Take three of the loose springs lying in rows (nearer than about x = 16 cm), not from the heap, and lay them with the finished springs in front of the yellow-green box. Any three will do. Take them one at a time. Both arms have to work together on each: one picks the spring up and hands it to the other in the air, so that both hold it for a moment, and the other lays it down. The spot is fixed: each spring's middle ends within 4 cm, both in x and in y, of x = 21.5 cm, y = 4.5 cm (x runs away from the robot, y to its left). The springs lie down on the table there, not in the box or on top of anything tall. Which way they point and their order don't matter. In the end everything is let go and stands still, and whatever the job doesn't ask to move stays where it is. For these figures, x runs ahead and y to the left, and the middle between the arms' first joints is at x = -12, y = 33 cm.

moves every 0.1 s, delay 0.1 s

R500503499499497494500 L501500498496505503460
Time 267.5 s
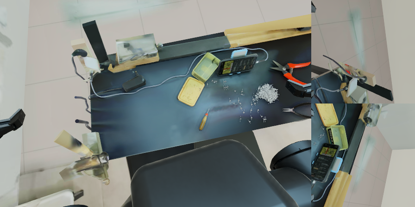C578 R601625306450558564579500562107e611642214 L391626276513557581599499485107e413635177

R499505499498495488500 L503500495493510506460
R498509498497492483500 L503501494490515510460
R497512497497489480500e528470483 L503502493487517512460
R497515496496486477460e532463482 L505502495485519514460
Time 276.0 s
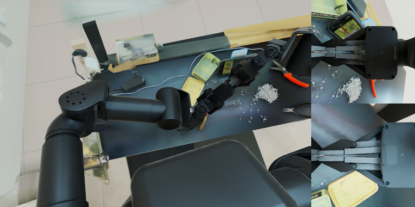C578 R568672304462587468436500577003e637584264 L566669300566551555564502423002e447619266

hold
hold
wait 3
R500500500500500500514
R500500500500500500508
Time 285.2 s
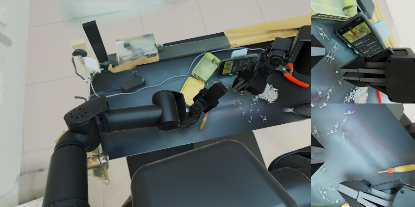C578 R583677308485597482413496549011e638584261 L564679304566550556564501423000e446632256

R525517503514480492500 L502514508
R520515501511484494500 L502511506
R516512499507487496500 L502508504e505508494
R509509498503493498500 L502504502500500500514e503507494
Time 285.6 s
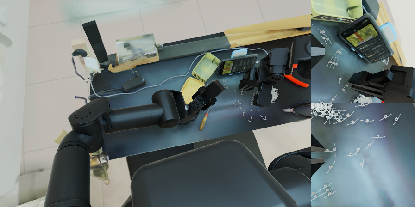C578 R593683310499600499403499523011e640585258 L564684307566550556564501423000e448633255

R502508497 L501502500499500500510
R500505498 L501499501500500500507
R501502499
hold
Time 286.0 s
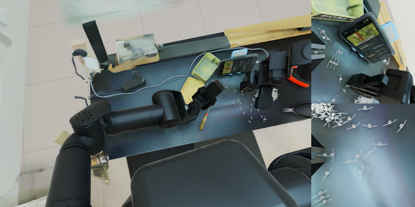C578 R594685310500600501402500519011e640585258 L565685307566550555564501423009e449635254

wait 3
R500503499
R500505498500501500500
R501505499
R500504499
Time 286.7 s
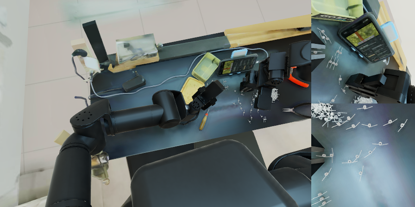C578 R595686309500600501402500520011e640585258 L565685307566550556564501423009e449635254

R500502499
hold
R500501500500500500489
R500501500500500500489
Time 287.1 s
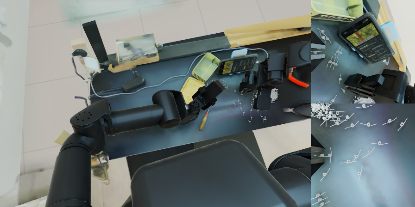C578 R595687309500600501402500520008e640585259 L565684307566550556564501423009e449635254

hold
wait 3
R497494499497505502497 L499495497
R493487498494509503497 L499490494
R485482500491514505497 L499484491
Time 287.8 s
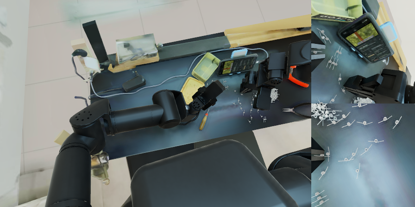C578 R594686308498600496403499525003e639585259 L565683307566550556564501423009e448635254

R477479500489518508497 L497481489
R470480499487519508497 L497478489
R466481498486521509497 L498477490
R465483497486520509497 L499478490
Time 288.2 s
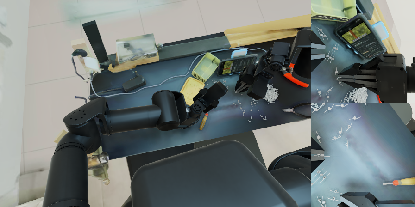C578 R583678306483597480414496552003e639584261 L564676303566551556564501423009e445633255

R466484495486520508497 L499479490
R470487494488517507497 L499484491
R475490495490514506497 L500487493e498502497
R486494497495507504497 L500493496e499504496
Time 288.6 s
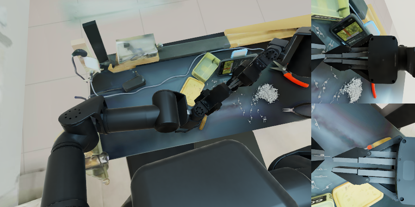C578 R571673304465589469433500574003e637584263 L563668299566550556564501423009e444632256

R496497499 L500497498
R499498500 L500500499
R499499501
R499499501
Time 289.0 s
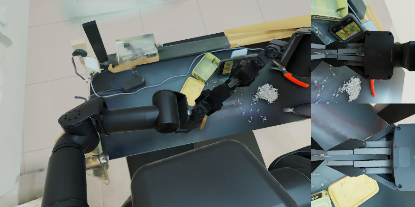C578 R569672304462587468436500577003e637584264 L563667299566550556564501423009e444632255

R499498501
R499498501
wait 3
L502503502
L505505504
L506504504
L506503502
L505502501500500499490
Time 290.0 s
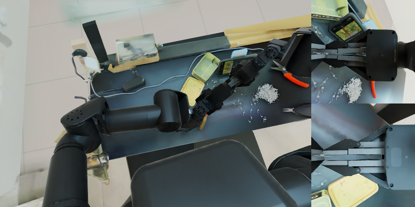C578 R568672304462587468436500577003e637584264 L565668300566551556564501423009e445633255

L503501500500500499490
L502500500
hold
hold
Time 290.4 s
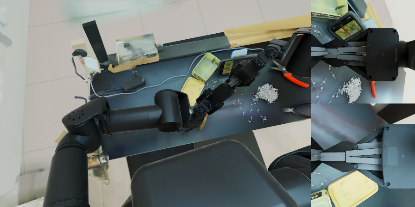C578 R568672304462587468436500577003e637584264 L565669300566550556564501423000e446633255

hold
hold
hold
R499500500500500500514
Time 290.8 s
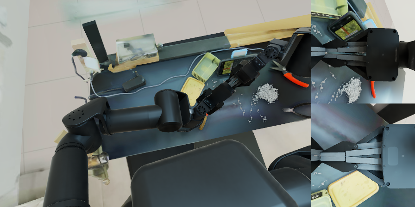C578 R569672304462587468436500577003e637584264 L565669300566550556564501423000e446633255

R499500500500500500508
hold
hold
hold
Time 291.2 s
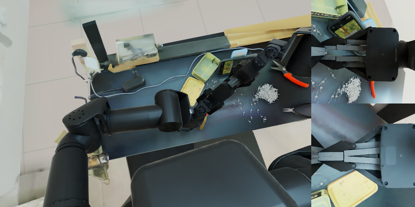C578 R568672304462587468436500577011e637584264 L566669300566550556564501423000e446633255

hold
R504498504 L498503500
R507495507 L496508501
R508492509 L493515503
R509491510 L491519505
R509491509 L491521507
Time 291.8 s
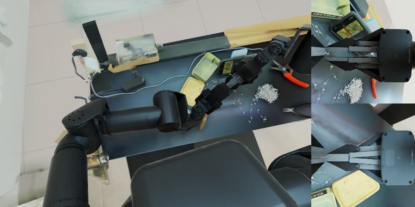C578 R571669306462587468435500576011e637583263 L564672301567549556564501423000e445634254

R509491509 L491522509
R508491508 L491522509
R507492507 L491521509
R505494506 L493518506
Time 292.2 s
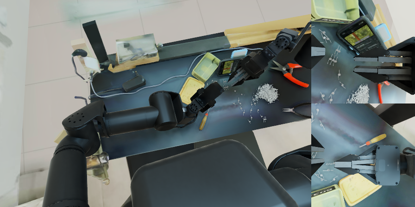C578 R574666309462587468435500576011e638583263 L562680304567549556564501423000e444635253

R504495505 L494514505
R503497503 L496508502499500501514
R501499501 L497504501500500501510
L498502500500500500507e500504496
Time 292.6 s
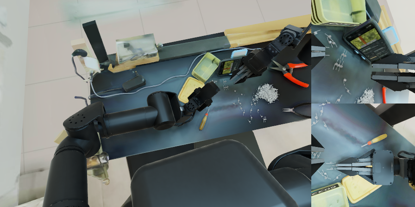C578 R575664311462587468436500576011e638583263 L560684306567550556564501423006e444636252

L498502501e500504496
L498502501
L498502501
L498501501
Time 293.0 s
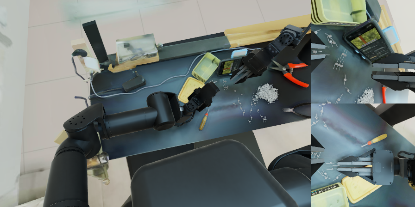C578 R575664311462587468436500576011e638583263 L560684306567550555564501423009e444637251

hold
hold
hold
hold
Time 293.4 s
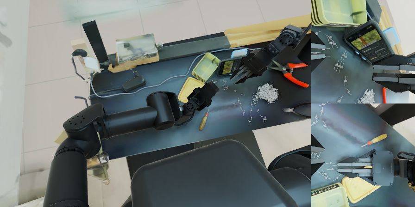C578 R575664311462587468436500577011e638583263 L560684306566550556564501423009e444636251

hold
L498496498
L497492497
L494485495
L491481494
L491480494
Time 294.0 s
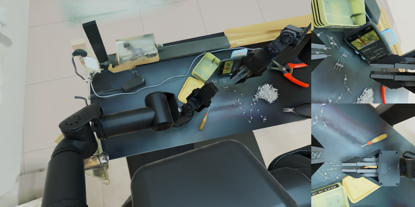C578 R575664311462587468436500577011e638583263 L558681304566550555564501423009e441636251

L492481495
L494486497
L496491498
L498495499
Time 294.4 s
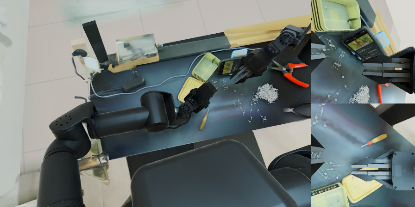C578 R575664311462587468436500577011e638583263 L555675302566550555564501423009e437634251

L500497500
hold
hold
hold
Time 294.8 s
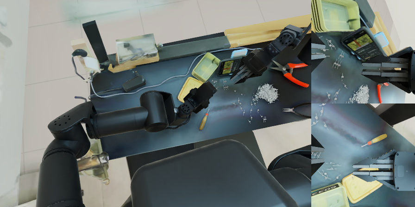C578 R575664311462587468436500577011e638583263 L554674302566550556564501423009e436633251

hold
hold
hold
hold
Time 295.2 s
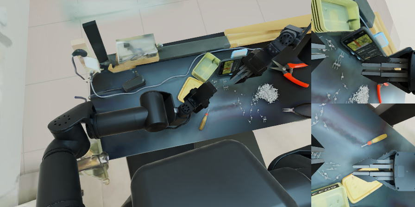C578 R575664311462587468436500577011e638583263 L554674302566550556564501423009e436633251

hold
hold
hold
hold
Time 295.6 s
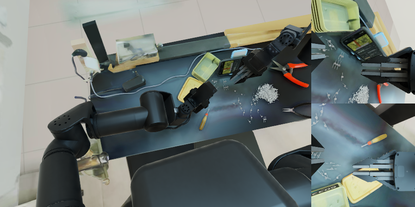C578 R575664311462587468436500577011e638583263 L554674302566550556564501423009e436633251

hold
hold
hold
hold
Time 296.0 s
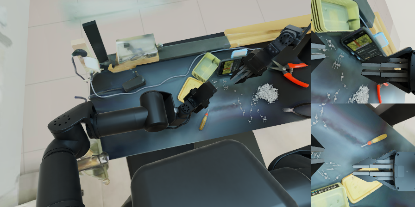C578 R575664311462587468436500577011e638583263 L554674302566550556564501423009e436633251

done
